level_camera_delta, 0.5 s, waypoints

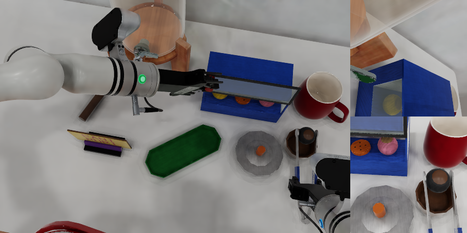R 263 694 149, 7 86 51, 99 -2 -11, 39. L 63 585 313, 78 58 23, 62 -78 -12, 15. Camera 754, 0 92 39, 100 0 0

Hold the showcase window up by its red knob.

R501503494501503502494 L500500500500500500491
